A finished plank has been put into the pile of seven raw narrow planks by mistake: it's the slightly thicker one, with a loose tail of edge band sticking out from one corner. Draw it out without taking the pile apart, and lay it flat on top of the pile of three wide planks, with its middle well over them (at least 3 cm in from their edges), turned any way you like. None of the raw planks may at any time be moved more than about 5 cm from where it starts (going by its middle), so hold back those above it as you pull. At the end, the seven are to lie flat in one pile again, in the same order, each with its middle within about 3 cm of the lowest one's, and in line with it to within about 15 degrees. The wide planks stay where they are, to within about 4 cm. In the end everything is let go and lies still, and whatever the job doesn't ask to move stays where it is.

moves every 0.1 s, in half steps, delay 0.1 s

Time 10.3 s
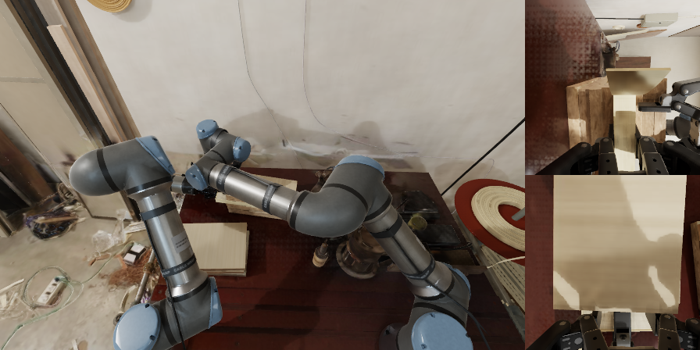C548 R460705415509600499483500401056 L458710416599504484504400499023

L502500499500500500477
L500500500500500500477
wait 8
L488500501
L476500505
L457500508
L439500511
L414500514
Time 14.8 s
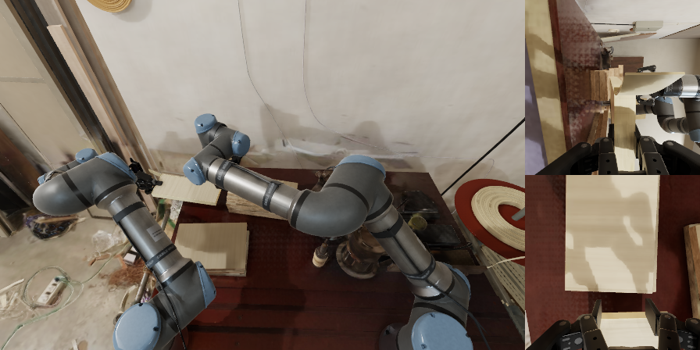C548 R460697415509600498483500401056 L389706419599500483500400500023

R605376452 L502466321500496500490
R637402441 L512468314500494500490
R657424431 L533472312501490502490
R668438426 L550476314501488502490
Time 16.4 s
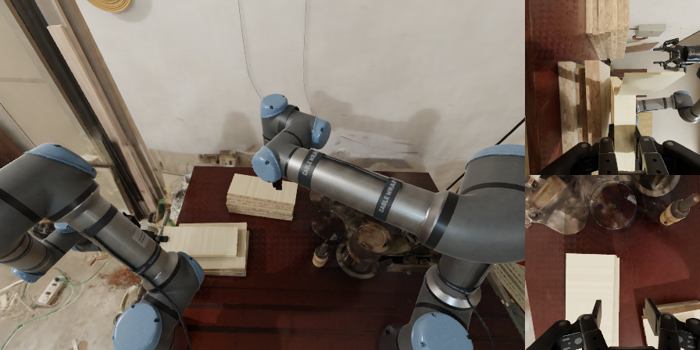C548 R514669391509600499483500401056 L411709356600503500503400500024

L500516500
L498508501
L498504501
hold
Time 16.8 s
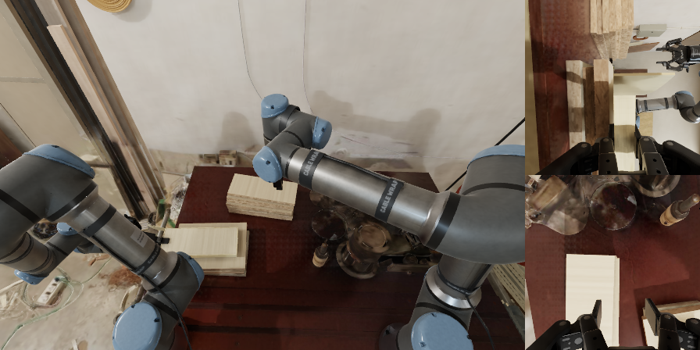C548 R514669391509600499483500401056 L411711356600503500503400500023

hold
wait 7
L500500500500500500519
L500500500500500500519
L500500500500500500519
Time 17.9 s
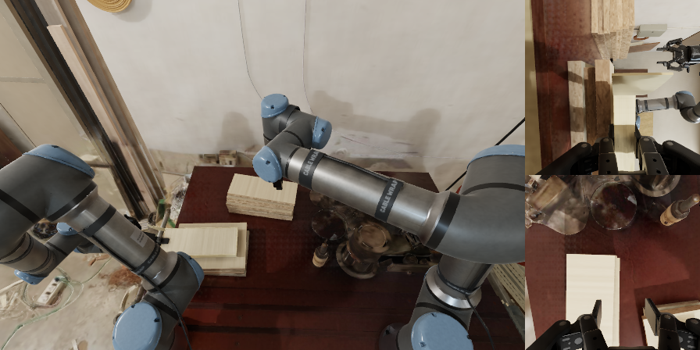C548 R514669391509600499483500401056 L411712356600503500503400500023

L500500500500500500519
L500500500500500500517
hold
hold
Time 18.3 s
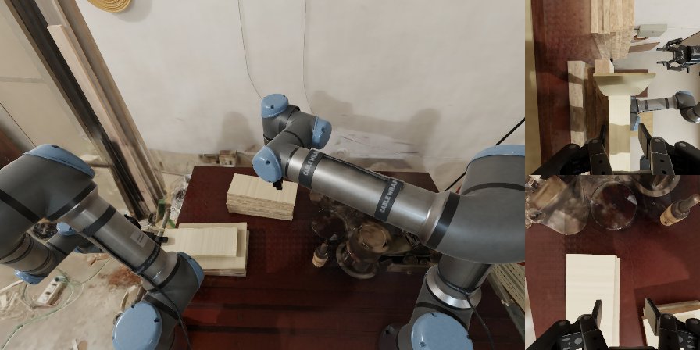C548 R514669391509600499483500401056 L411712356600503500503400500042

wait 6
L481500499
L463500500
L434496500
L411492500
L400464499
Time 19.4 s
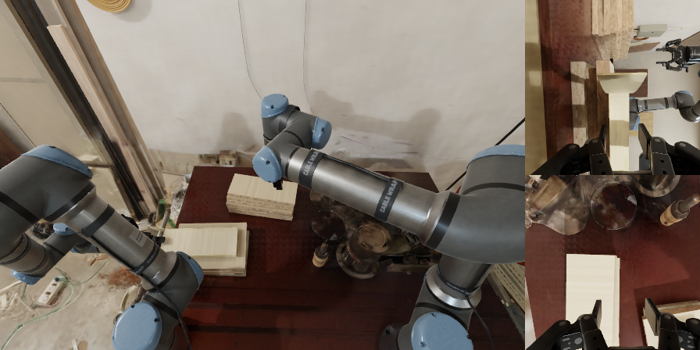C548 R514669391509600499483500401056 L407711356600503500503400500042

L394438499
L408428499
L423428499
L448446498
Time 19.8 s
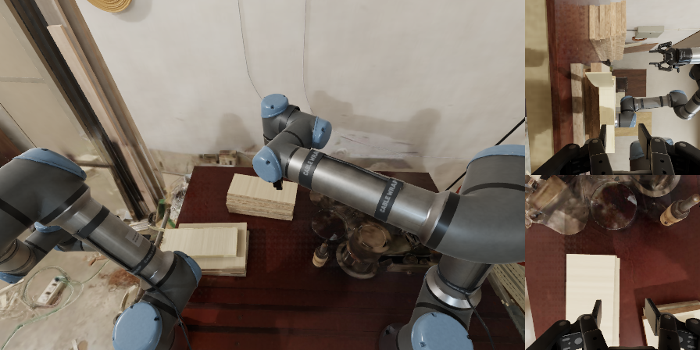C548 R514669391509600499483500401056 L395706356600503500503400500042

L468464498
L483480499
L492490500
L496496501
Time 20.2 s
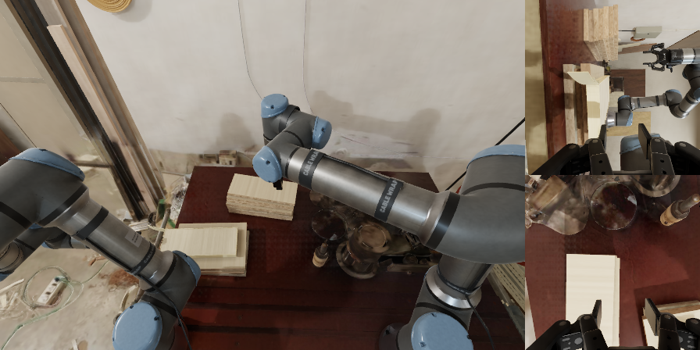C548 R514669391509600499483500401056 L390701356600503500503400500042

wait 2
L502504499
L504504499
L504504499
L504502499
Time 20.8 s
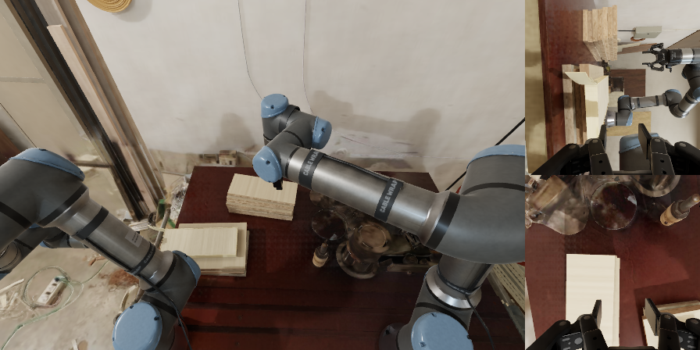C548 R514669391509600499483500401056 L389700356600503500503400500042

hold
hold
hold
hold
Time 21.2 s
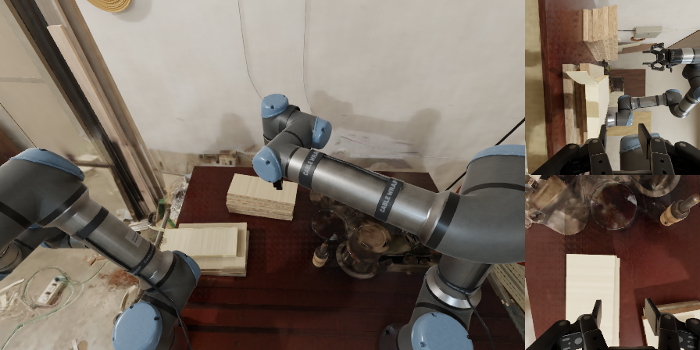C548 R514669391509600499483500401056 L390700356600503500503400500042

hold
hold
hold
hold
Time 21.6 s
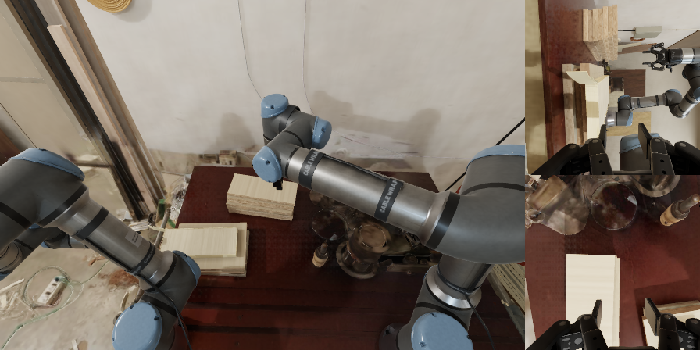C548 R514669391509600499483500401056 L390700356600503500503400500042

hold
hold
hold
hold
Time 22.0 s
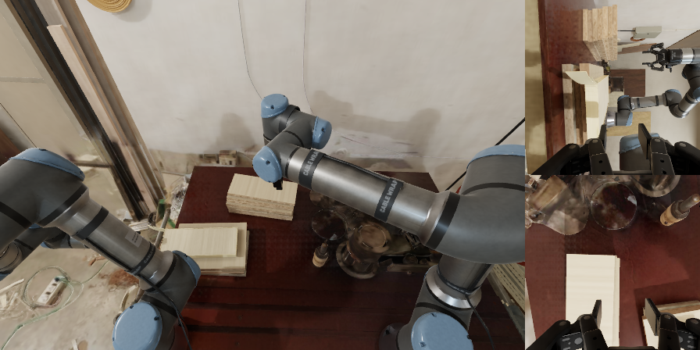C548 R514669391509600499483500401056 L390700356600503500503400500042

hold
hold
hold
hold
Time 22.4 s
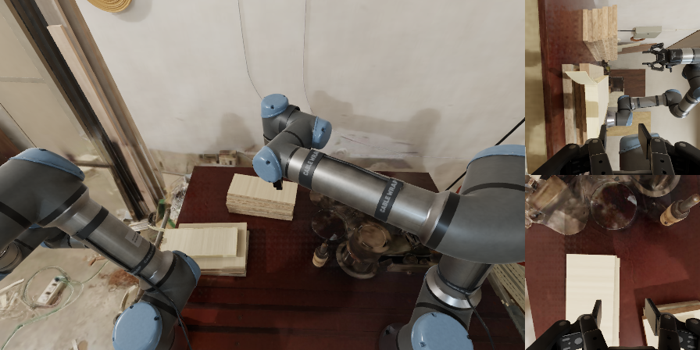C548 R514669391509600499483500401056 L390700356600503500503400500042

done
